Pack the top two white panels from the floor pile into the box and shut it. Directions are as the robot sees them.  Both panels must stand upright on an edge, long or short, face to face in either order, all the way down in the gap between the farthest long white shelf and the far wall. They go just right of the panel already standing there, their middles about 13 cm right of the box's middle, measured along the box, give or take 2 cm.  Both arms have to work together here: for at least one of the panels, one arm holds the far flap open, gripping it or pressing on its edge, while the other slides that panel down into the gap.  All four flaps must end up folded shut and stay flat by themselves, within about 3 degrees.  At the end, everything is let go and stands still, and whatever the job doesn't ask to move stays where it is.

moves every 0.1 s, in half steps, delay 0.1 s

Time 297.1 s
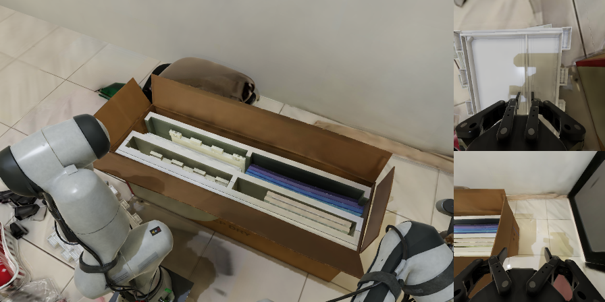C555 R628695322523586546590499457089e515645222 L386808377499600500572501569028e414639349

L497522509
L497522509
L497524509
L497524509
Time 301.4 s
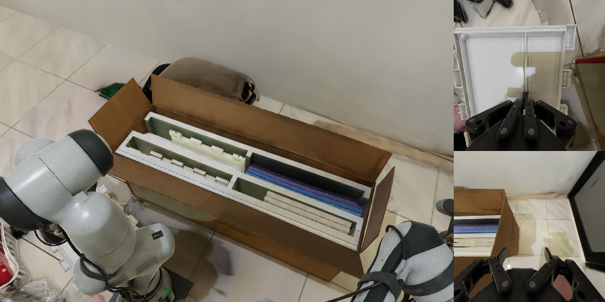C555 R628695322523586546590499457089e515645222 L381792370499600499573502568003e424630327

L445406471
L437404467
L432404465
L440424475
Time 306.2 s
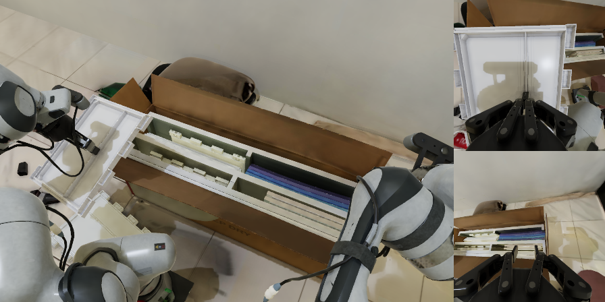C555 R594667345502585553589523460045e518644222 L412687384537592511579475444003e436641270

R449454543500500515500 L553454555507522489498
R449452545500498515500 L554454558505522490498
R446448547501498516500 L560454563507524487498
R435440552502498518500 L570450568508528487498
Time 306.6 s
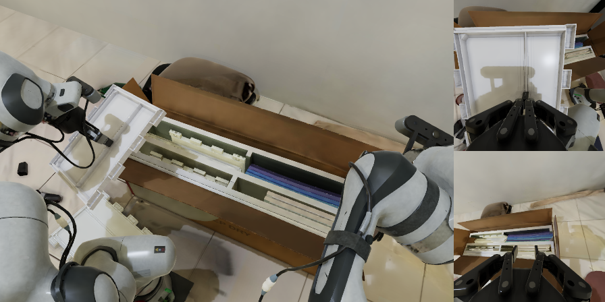C555 R586660351497584554587529461045e520642224 L422684388543590511570474433003e433641271

R448452542500498515500 L553456561505520490498
R447450544500498515500 L557458560505522490498
R443448545501500516500 L563456560507524489498
R435440552502500518500 L574454562508528487498
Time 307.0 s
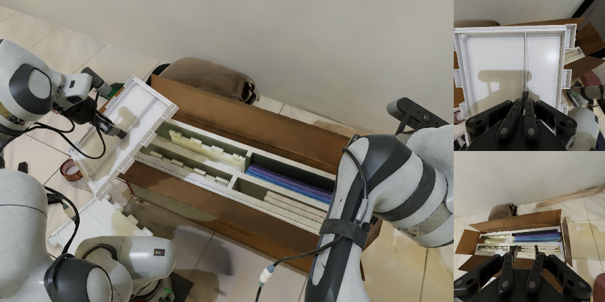C555 R578654357491583555586534462045e522640226 L431681393550586508560473424003e430639275

R446452542500498515500 L557460555505520490498
R444450543500498515500 L561462552505520490498
R443448545501498516500 L568462548507524489498
R434440550502498518500 L580458548510528486498
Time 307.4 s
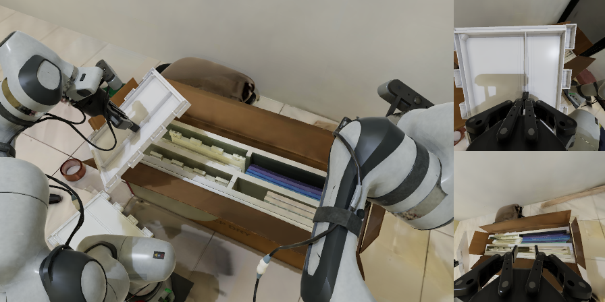C555 R571647362487581557584540463045e523638228 L440678397555583505548473417003e427638278

R448452542500498515500 L563462545507520489498
R446450542500498515500 L566464542507520489498
R441446546501498516500 L571464538509522489498
R432440551502498518500 L585464536510526486498
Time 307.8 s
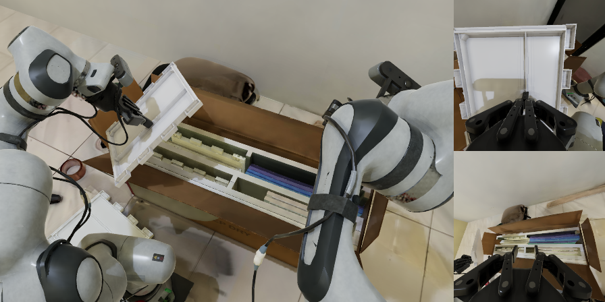C555 R563641368482579558582545464045e525636231 L450675398561580501536473411003e425637281

R446450540500498515500 L568468535509520489498
R446450542500498515500 L573470531509522489498
R442448543501498516500 L582470528510524486498
R437442547501498516500 L592470525512526486498
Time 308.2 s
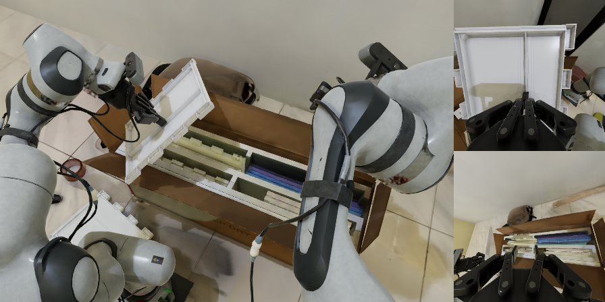C555 R555634374477577559579550465045e527635235 L460673397565576496523475406003e424636282

R444448543500498515500 L601472521512528484498
R453456536500498513500 L606476517512528484498
R462462531500498513500 L605478513512528484498
R473472521499498511500 L607480512512528484498
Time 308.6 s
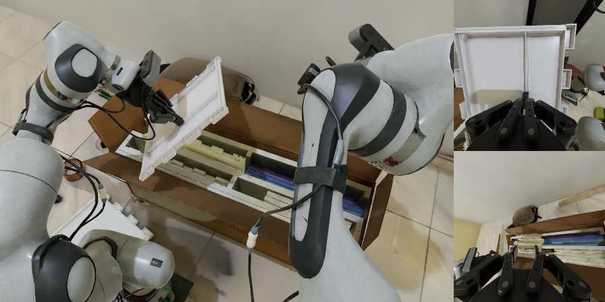C555 R548628379473575561577555466045e529633238 L473670395569571490507479402003e422636284

R481480514499498509500 L608480510513530481498
R486486509498498507500 L608478510513528481498
R487490506497498505500 L609480512511528482498
R489490504 L611480511511528482498
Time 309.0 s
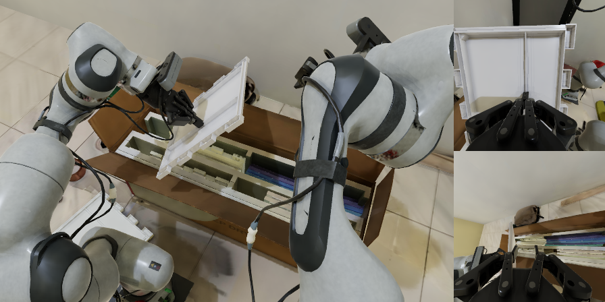C555 R546626381472574561576556467045e529632240 L487669392573566482489485402003e421635287

R489490504 L611480511511528482498
R491490505 L605480513512526484498
R493494504 L595480514510524486498
R497498503 L581478518508520487498
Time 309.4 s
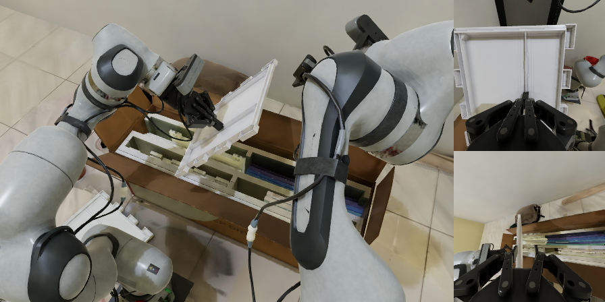C555 R545625381470574560575557467045e530632241 L501668389574562474474492404003e420634291

L572476521507516487498
L563476526505512490498
L551478530504508492498
L547478529504506492498
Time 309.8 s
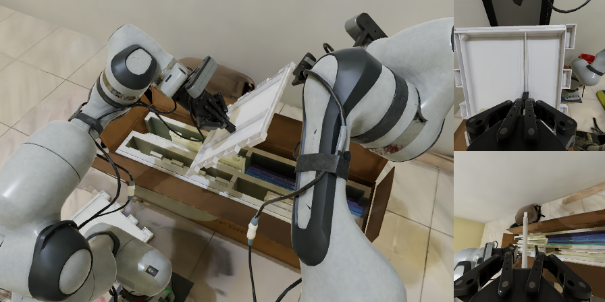C555 R545625382470574559575557467045e530632242 L508668387574560470465496406003e421633294

L545478530502506493498
L544478528502506493498
L546478527502506493498
L546480527502506493498
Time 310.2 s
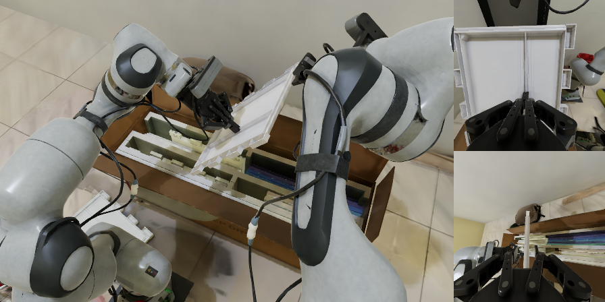C555 R545625382470574559575557467045e530632242 L511667386574559468462498408003e421632295

L546480527502506493498
L541480529503504495498
L535480531
L531480532
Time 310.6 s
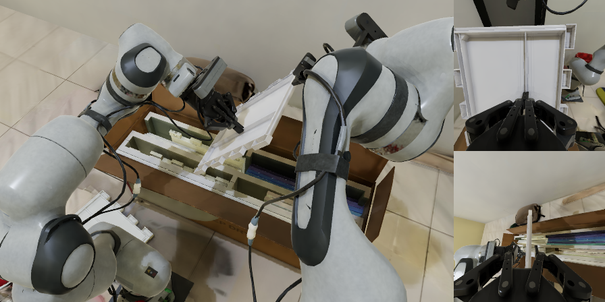C555 R545625382470574559575557467045e530632242 L513667386574558466459499409003e421632297

L529482533
L529482531
L526486528
L519492521
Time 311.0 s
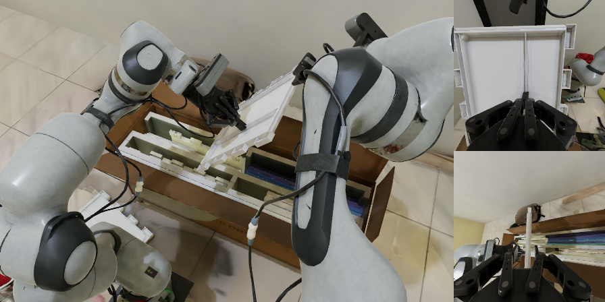C555 R545625382470574559575557467045e530632242 L515665388575557467459500409003e423631299

L511498513
L502500506
hold
L494498495
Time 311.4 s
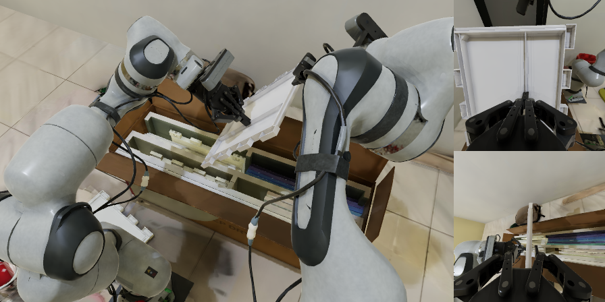C555 R545625382470574560575557467045e530632242 L518665391575557466459500409003e425630302

L494498494
L494498494
L494498494
L494498494
L494498494
L494500494
L494502495
L494504495
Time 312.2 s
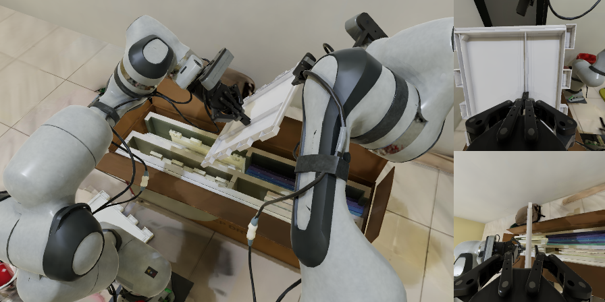C555 R545625381470574560575557467045e530632242 L517664390575557467459501409003e425630301

L496504495
L499504496
hold
hold
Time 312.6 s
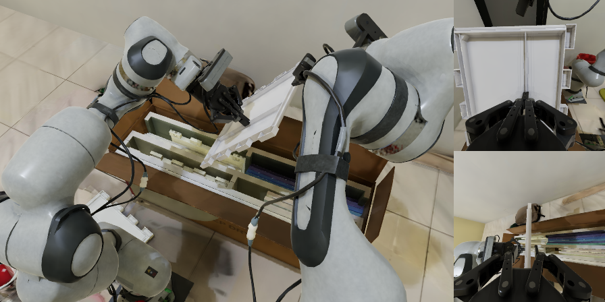C555 R545625381470574559575557467045e530632242 L517665390575557467459500409003e424630301

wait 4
R499510509500500500491
R495518516500500500491
R489530526500500500491
R486536536
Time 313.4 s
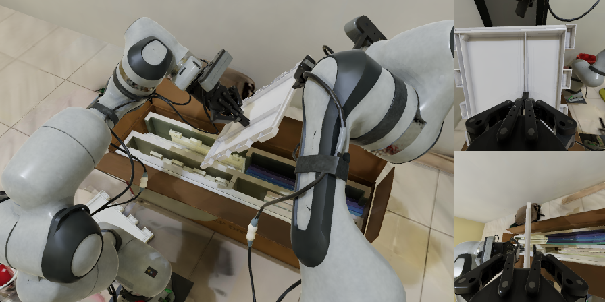C555 R545627381469575559575557466036e530632241 L517665390575557466459500409003e424630301

R485528532
R485526532
R487520531
R489518531
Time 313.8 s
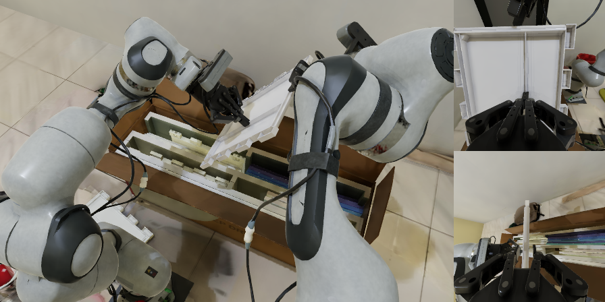C555 R543632384470575559574557465036e530632242 L517665390575557466459500409003e424630301

R488516529
R490514528
R490512528
R490512528
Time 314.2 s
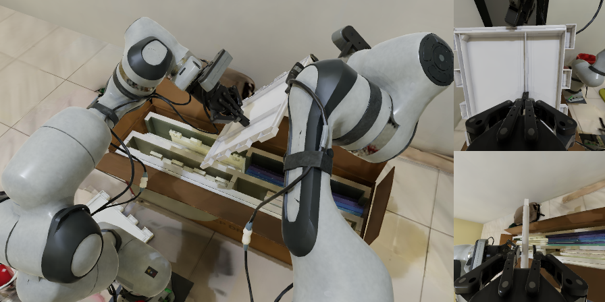C555 R542635387470575559574557465036e529632242 L517665390575557466459500409003e424630301

R490512528
R491508526
R493504523
R494498521
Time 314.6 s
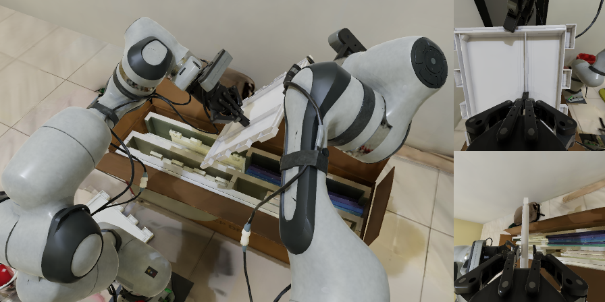C555 R542637388470575559574557465036e529632242 L517665390575557466459500409003e424630301

R496496520
R497496518
R499498515504498499464
R502500512502498499464
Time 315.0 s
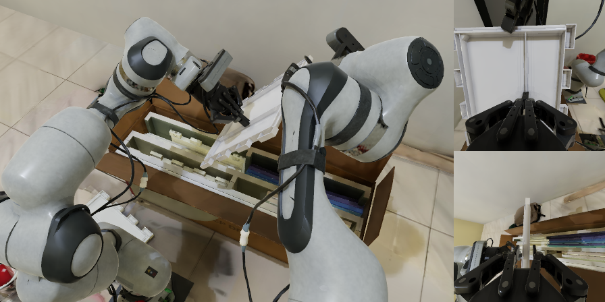C555 R541637389470574560574557466036e529632242 L517665390575557466459500409003e424630301

R502500508502498499464
R501498504500500500480
R501498502499500498483
R501498502499500498483
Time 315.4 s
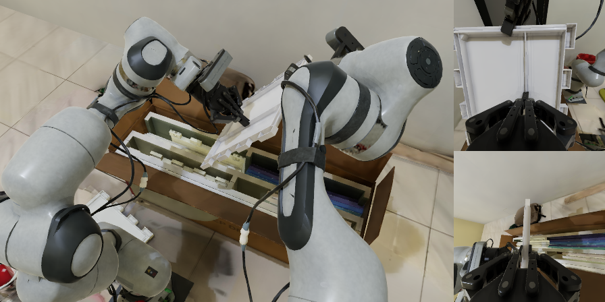C555 R541636390470574560575558467017e529632243 L517665390575557467459500409003e424630301

R501498502499500498483
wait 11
R504502499
R504502499
R504502499
R503502497
R503502497
hold
hold
hold
hold
L497500499500500500522
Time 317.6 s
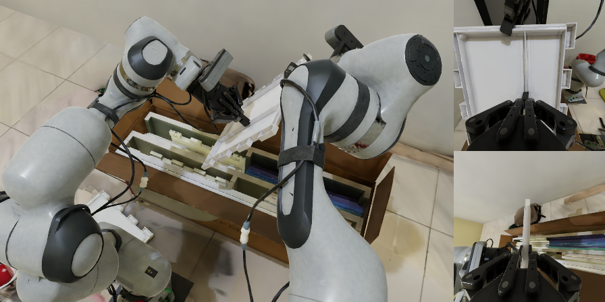C555 R541636390470574560575557467017e529631243 L517665390575557466459500409003e424630301

L497500499500500500522
L498500501500500500522
R497498499 L497500505500498500509
R497494497 L498500507
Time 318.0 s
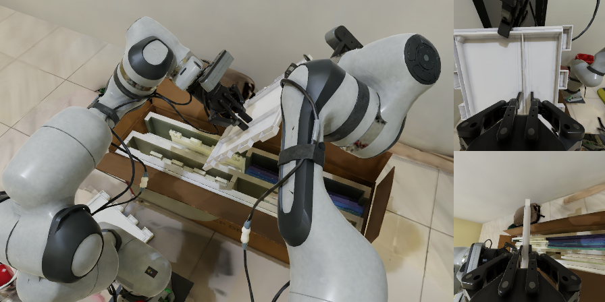C555 R541637391471575559576556466017e530631243 L517665389574557465458500409025e424630301

R496492495 L498500507
R496492495 L498500507
R496492495 L498500507
R496492495 L498500507
R496492495 L498502507
R496494495 L499502504
R496496495
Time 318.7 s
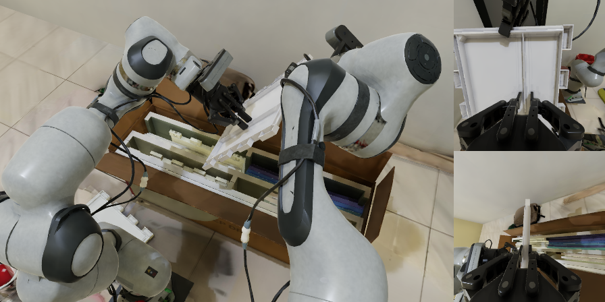C555 R541637391471575560575556466017e530631243 L517664390575557466459500409025e424630301

R497498497
L485492507500498500526
L473480513500500500526
R498504501 L451466524500500500526
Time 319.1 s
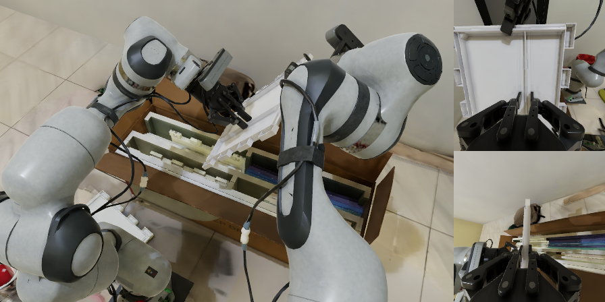C555 R541636390471575560575556466017e529631243 L516664390575557467459500409031e424630301

R498504501 L434456531501502502513
R498504501 L432460532
R499504503500494500490 L437484552500502506500
R502506506501490497490 L441508571501504508500
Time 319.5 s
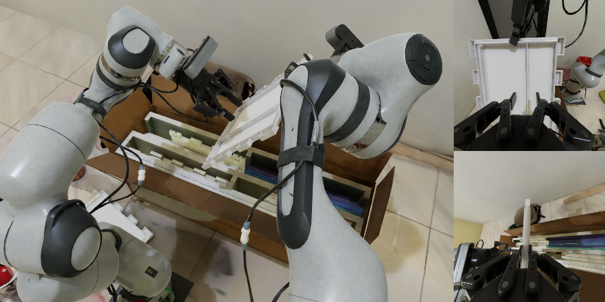C555 R541636390471575560575557466017e529631243 L508655395578554468461502408050e424630303

R502506508501488497490 L451524572499506511500
R506506513505482494490 L458540580501508510500
R508506518504476492490 L465550587504508511500
R510506524505470490490 L466556592503508510500
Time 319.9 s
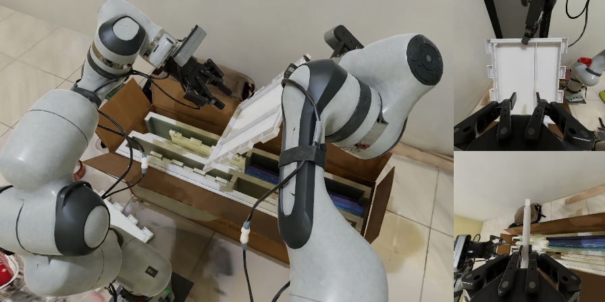C555 R541637390469575559577556470017e530631243 L503656404579553469463501407050e426629309

R508504525504476492490 L471546568503508510500
R507500529503472491490 L471544568502510508500
R506496532505470490490 L470542572502510508500
R506494534505466488490 L469544581502508506500
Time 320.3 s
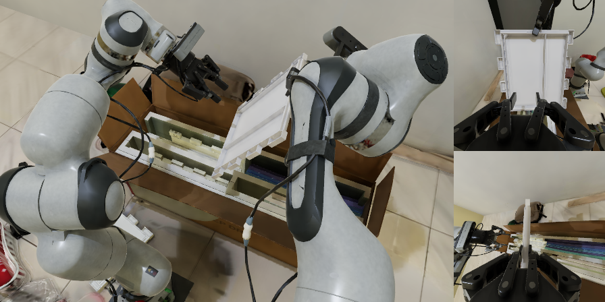C555 R542639391467575557583552479017e531631245 L500662415577555469463500407050e430628319

R506492532503472491490 L474536565502508506500
R506494532503472491490 L476538570501508504500
R505494534505470488490 L477536574501508502500
R506496534505466488490 L476538583502508499500
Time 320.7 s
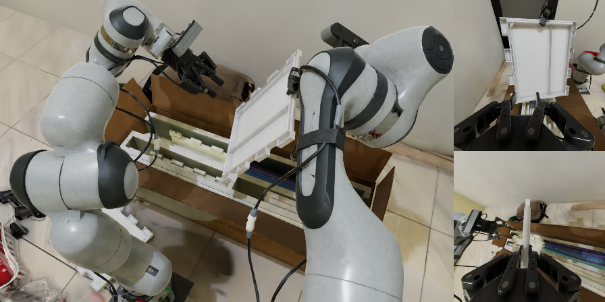C555 R543639393464576554587549491017e534630249 L497668425576557469462499407050e435629328

R506496532503472491490 L479532565502508499500
R508496533503472491490 L478534570500508500500
R509496535505470488490 L479536574500508500500
R507498536505466488490 L477538585499508498500
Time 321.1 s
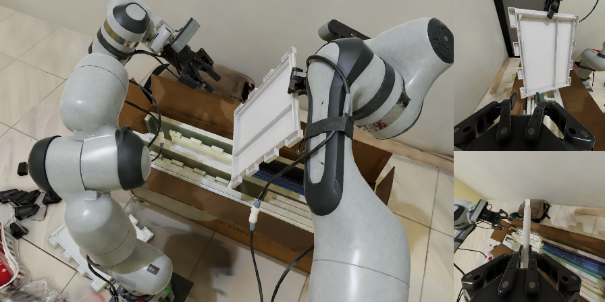C555 R544639395461576551590544502017e536629253 L495672435576557469462500407050e439631338

R506496532503474491490 L479532567501508497500
R508498533503472489490 L478538570500508500500
R509498535504468486490 L479540574499508503500
R509500535506466486490 L479538574499508503500
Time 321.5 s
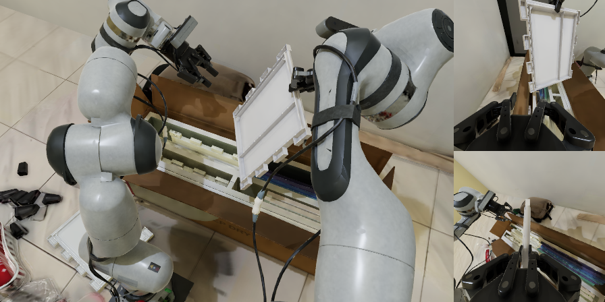C555 R544640396458577547590540514017e539628257 L493677445576557469462499407050e442635349

R513502540505460484490 L485550578496506508500
R516504543507456481490 L491560578492504513500
R517506547506452479490 L507566563486502521500
R518506551507450477490 L521568546479498528500
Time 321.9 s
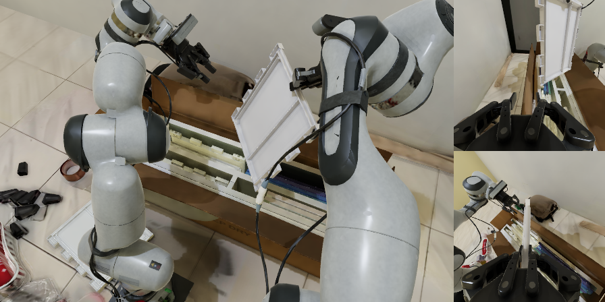C555 R545640399455579542589533532017e541628263 L491684456574560468463496407050e444641360

R518508551507450477490 L534566527475496533500
R520510550507450475490 L536568514472494538500
R522518550507450475490 L531568499476496537500
R524524549506450473490 L525570488481500533500
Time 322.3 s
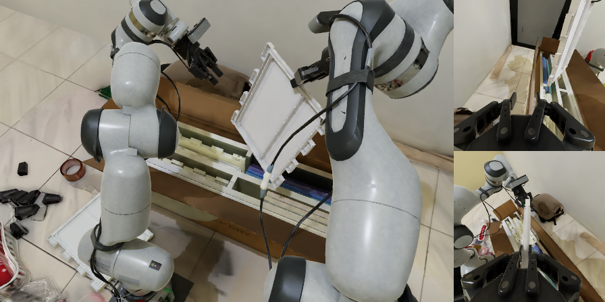C555 R547641403453581535581524554017e545628273 L497692461568564464470480407050e448648368

R526534548506450471490 L521572479489502524500
R526542548506450471490 L519574473495502516500
R526548548506450471490 L519576473495500512490
R525552547506452471490 L519576469495498510490
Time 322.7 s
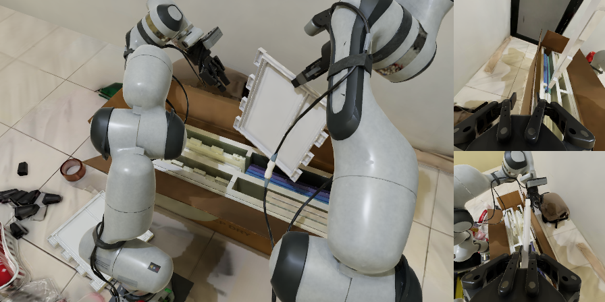C555 R548645407453584527567514573017e548630283 L503701460563568461473472408050e452650369

R525552547506452471490 L517568488486490515481
R524548543506456473490 L514554504481482519490
R519536534503466478490 L506538511483484518491
R517528528502476480490 L502540520483484518493
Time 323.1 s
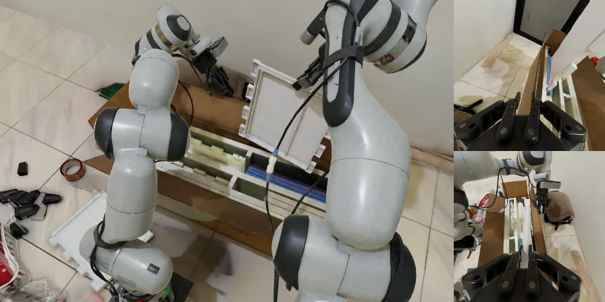C555 R550651412456587520550505586017e550633291 L508709459562567461480465409031e454650369

R515522522501482483490 L502540525485486517494
R514518519501484485490 L503540529485486517494
R513516515500486485490 L503536529488488514500
R513516515500490487490 L502528525491492511500
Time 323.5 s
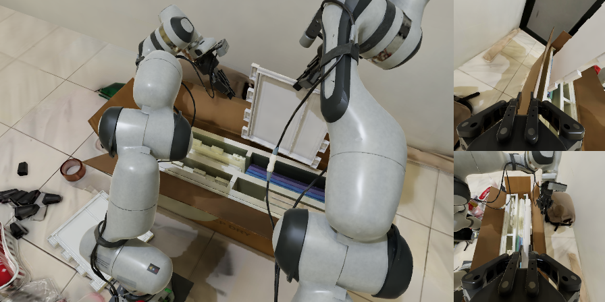C555 R551653413457588519543502590017e550634295 L509712461561569460491456411025e455653372

R513514515498492488490 L500524521492492509500
R511514513499494490490 L500522519492492507500
R511514513499494490490 L500524519490492507500
R511514513499494490490 L500524521489492506500
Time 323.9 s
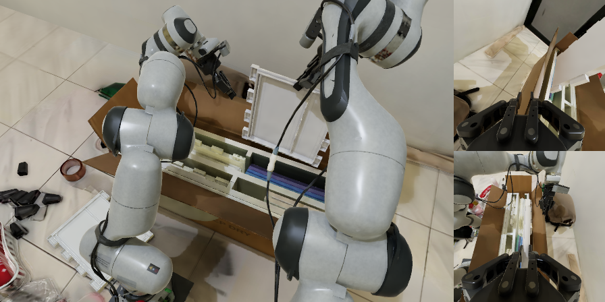C555 R552653414458589518542501591017e550635296 L510715463560570461498452412025e456655374

R508512512499496492490 L500522521491492505500
R506508511498498494490 L499518517492496502476
R504504505 L497512511496498501476
L498508507497500499477
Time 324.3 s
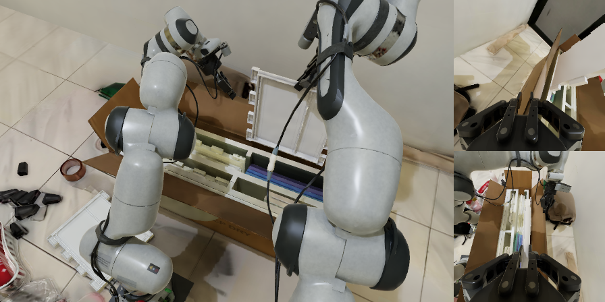C555 R553655415461590517540500592017e551636298 L510717465559570461502449414021e456657375

L498508507497500499483
R499496496 L498508507497500499483
R499498496 L498508507498500501483
L498506507
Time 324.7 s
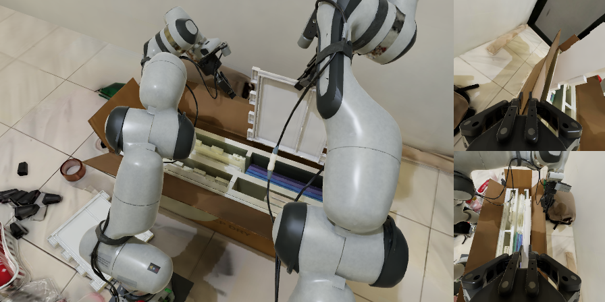C555 R553655416461591516540500592017e551636299 L510717465560570460502449414018e456658376

L497506505
L495506506
L495504504
L495504504
